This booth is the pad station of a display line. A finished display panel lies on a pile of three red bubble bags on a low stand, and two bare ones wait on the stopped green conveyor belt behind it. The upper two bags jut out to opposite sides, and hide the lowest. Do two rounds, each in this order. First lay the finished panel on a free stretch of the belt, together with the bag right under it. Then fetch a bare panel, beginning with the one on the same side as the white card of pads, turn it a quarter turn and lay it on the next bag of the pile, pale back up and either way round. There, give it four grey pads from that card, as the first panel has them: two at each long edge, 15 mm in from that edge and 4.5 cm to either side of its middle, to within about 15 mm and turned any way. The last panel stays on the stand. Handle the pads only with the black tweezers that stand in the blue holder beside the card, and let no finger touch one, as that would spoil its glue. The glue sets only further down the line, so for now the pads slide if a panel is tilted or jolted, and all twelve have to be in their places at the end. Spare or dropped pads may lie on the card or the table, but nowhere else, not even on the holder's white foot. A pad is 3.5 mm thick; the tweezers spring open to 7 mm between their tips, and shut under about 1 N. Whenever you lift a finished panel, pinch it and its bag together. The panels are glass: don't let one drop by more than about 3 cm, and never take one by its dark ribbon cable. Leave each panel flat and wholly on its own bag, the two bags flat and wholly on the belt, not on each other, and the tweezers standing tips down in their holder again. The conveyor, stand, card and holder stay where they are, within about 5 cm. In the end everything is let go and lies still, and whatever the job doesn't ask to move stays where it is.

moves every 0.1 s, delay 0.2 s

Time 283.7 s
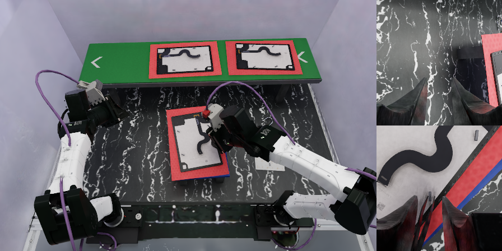C559 R519700352447570548567500575024 L438690380536555575584446499022

R503503496
R503503496
R503502496
R504502497
R504502498
R503502498
R501502498
R501502499
hold
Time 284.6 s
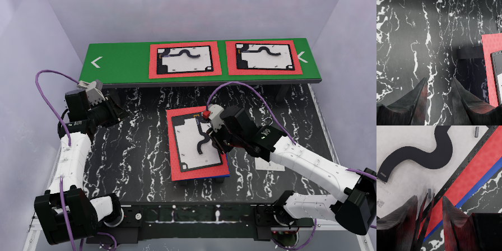C559 R520701351448571547566499575024 L438690380536555575584446499022

R500501500499501500485
R499501500499501501485
R499501500499501501489
hold
hold
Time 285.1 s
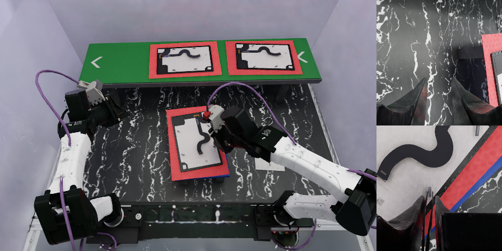C559 R520701351448571547566499575009 L438690380536555575584446499022

hold
R499501500500501500513
R499501500500500500513
R500501501500500500510
hold
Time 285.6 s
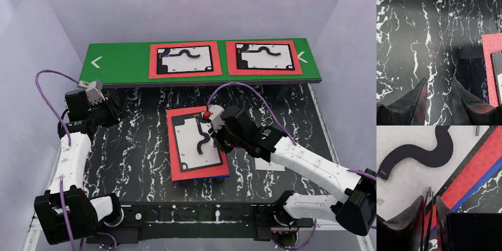C559 R520701351448571547566499575016 L438690380536555575584446499022

hold
hold
R500501500499500500488
R500501500499501500488
R500501499499501500491
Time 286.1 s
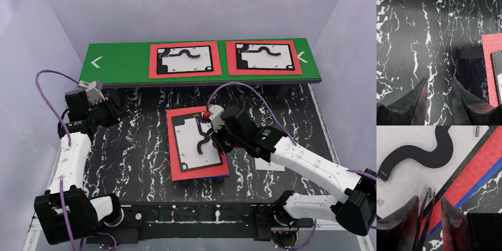C559 R520701351447571547566499575021 L438690380536555575584446499022

hold
hold
hold
R500497499500500501500
R501494499501500502500
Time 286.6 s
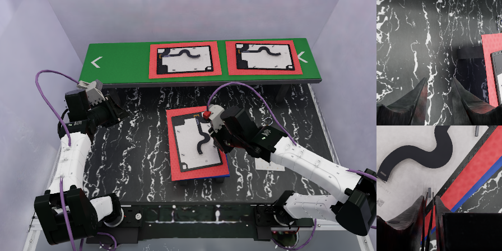C559 R520701351448571547566499575009 L438690380536555575584446499022

R501490498502500503500
R502486498503500504500
R502485498503500504500
R502483498504500504500
R501483500504500504500
R500484501504500504500
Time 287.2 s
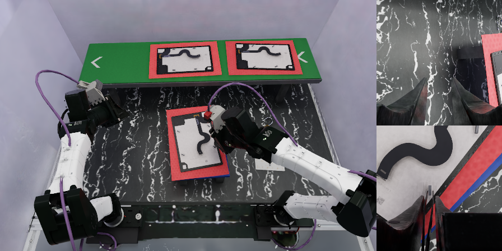C559 R521701351448571547567500574009 L438690380536555575584446499022

R498483501505499504500
R498483502505499504500
R498483502505499504500
R498484502504500504500
R497487503504499504500
R497491503503499502500
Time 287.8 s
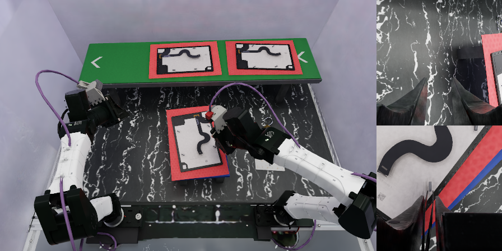C559 R521699350447570548567500574009 L438690380536555575584446499022

R497494503
R497494504
R497494503
R497495503
R497495503
R497495503
R498496503
R499498502
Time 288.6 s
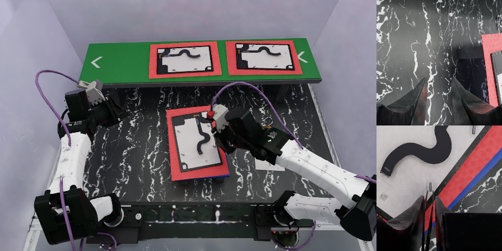C559 R521697350446568549567500574009 L438690380536555575584446499022

hold
R500502500
R500502500
R500502500
R500502500
R500502500
R500502500
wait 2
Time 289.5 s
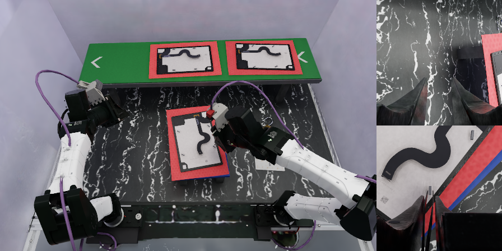C559 R520696351445567550567499575009 L438690380536555575584446499022

R502495498501501502491
R503490497502501503491
R507474493506501508495
R511459490510500512495
R522449486513503515495
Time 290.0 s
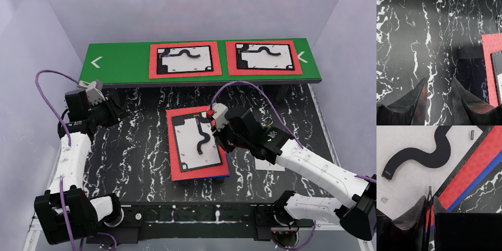C559 R521696351445567550567499575006 L438690380536555575584446499022

R531449484513506515495
R552469483508513510495
R569491483502520504495
R583512485496526500495
R588526485492529497495
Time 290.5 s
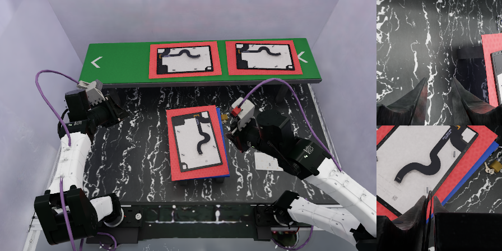C559 R529674347436543564570498571006 L438690380536555575584446499022

R586540487488529495495
R581548487486526495495
R573559489483522494495
R565562488482517496495
R555560489483511498495
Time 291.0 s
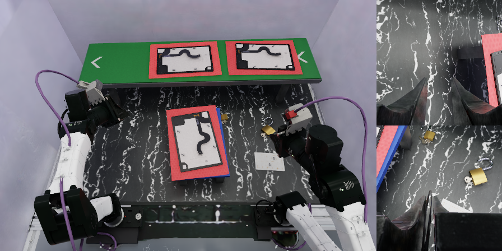C559 R566675346472541587595499532006 L438690380536555575584446499022

R549558491485507500495
R548557496486507501495
R550556499487508501495
R554553501489511500495
R561548503491515497495
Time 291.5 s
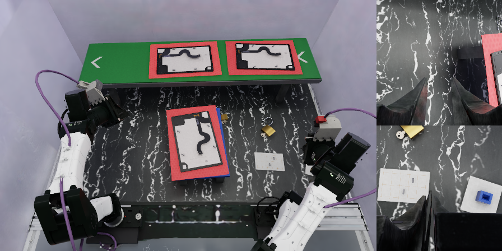C559 R596694343503557582600498498006 L438690380536555575584446499022

R565546504492517496495
R568545503492520495495
R552544501491516499495
R536544499490512503495
R517535497492507505495
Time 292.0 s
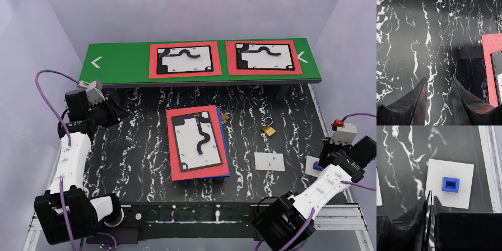C559 R619711343518568571598497479006 L438690380536555575584446499022

R505527496494505506495
R499519495497504505495
R495515495498503505495
R493513494498503505495
R492513494498502505495
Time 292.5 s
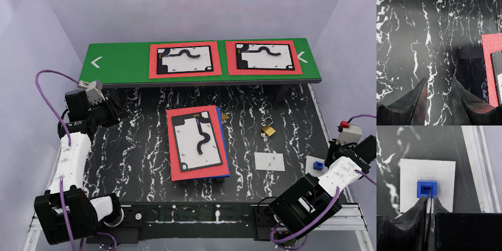C559 R627720344520574564596497473006 L438690380536555575584446499022

R492513494498502505495
R492513494498502505495
R492511494498502505495
R495507496499502504495
R497503498
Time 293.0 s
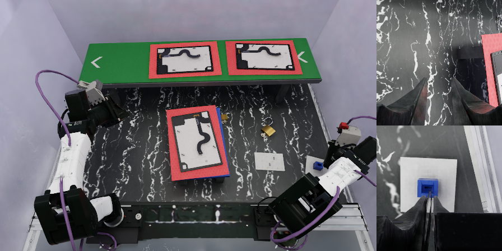C559 R626722343519575563596499472006 L438690380536555575584446499022

R498502498
R498502499
R498501499
R498501500
R498501500
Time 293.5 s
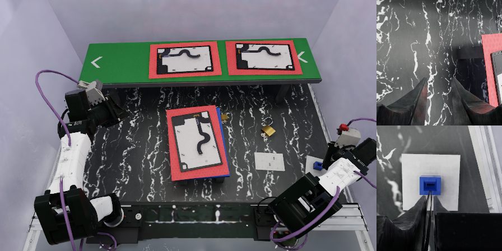C559 R625723343519576563596501471006 L438690380536555575584446499022

R498501500
R498501500
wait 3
R500500501
R501501503500499499495
R502502503
R503503504500499500495
R503502504
R504502505500499499495
R504498505
R505497505501499497495
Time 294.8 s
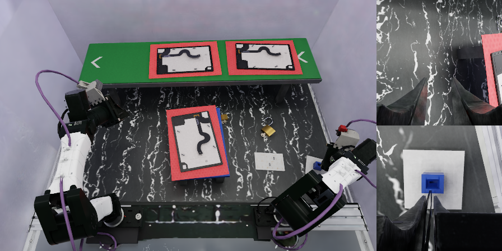C559 R624725342516578561596503471006 L438690380536555575584446499022

R505496505502499497495
R505496505502499497495
R505496505502499497495
R505496505502499497495
R504496505502499497495
R503496504
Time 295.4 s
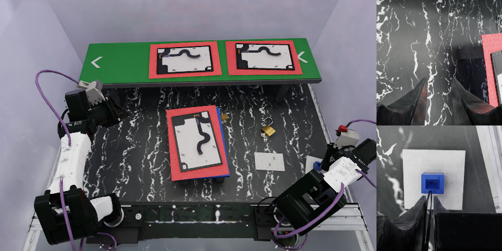C559 R625726342516578561595503471006 L438690380536555575584446499022

R502497503
R501498502
hold
hold
hold
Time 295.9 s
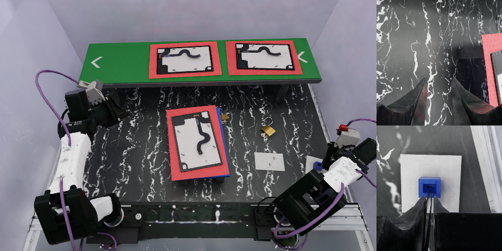C559 R626725343517576562596502471006 L438690380536555575584446499022

hold
R500500500
R500502501499499501495
R500504501
R500505501498500502495
R501505501
R502504501499500501495
R503506501499500501495
R503508501498500502495
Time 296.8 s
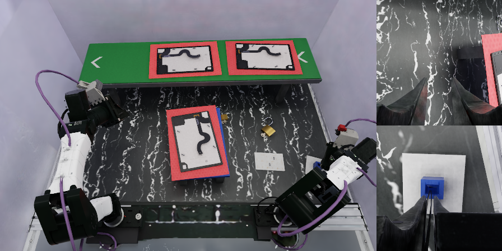C559 R625727344515578561596504472006 L438690380536555575584446499022

R503508501
R503508501498500502495
R503507501
R502508501498500502495
R502506500
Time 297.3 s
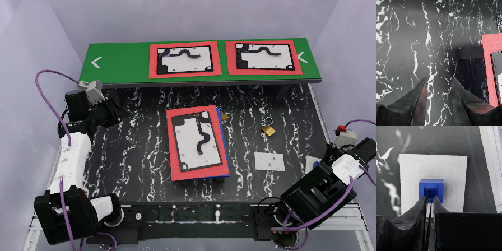C559 R625730344513579559596506472006 L438690380536555575584446499022

R502505500
R502502500
R502501500
hold
hold
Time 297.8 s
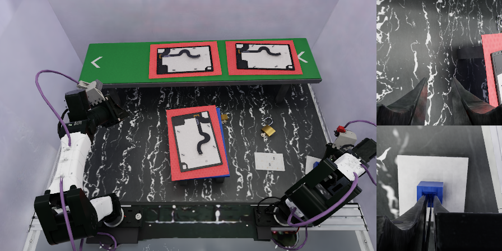C559 R626732344511580559596507472006 L438690380536555575584446499022

R501501499499501500535
R501501499499501500535
R501500499499501500531
hold
R500493497
R500487496
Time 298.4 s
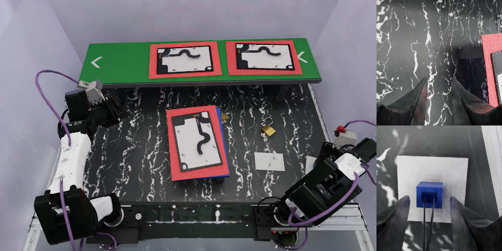C559 R626732344511580558596507472040 L438690380536555575584446499022

R499468493
R498450489
R494435486
R488431482
R476446480498499501500
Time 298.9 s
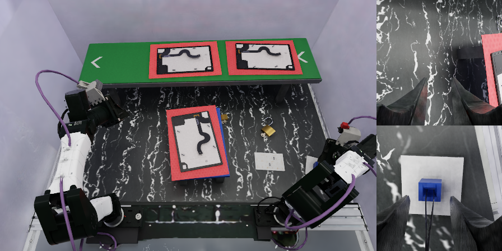C559 R627723344513580559596506472040 L438690380536555575584446499022

R467461481497499502500
R462479483497500502500
R464487486497501501500
R472491489
R480495490499503501500
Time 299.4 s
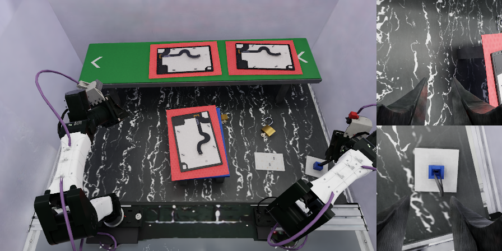C559 R621704341517578560596501473040 L438690380536555575584446499022

R488500491499504502500
R492502493498503502500
R494504494498502503500
R494505494498502503500
R495505495498502503500
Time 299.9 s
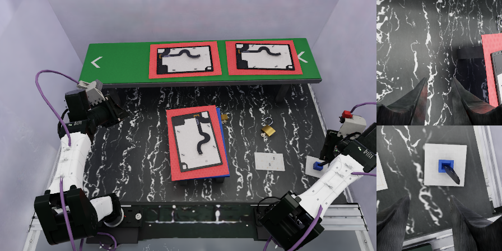C559 R617701340519577561596498472040 L438690380536555575584446499022

R495504495498502503500
R496504495499502503500
R496503496
R498502498
R498502499
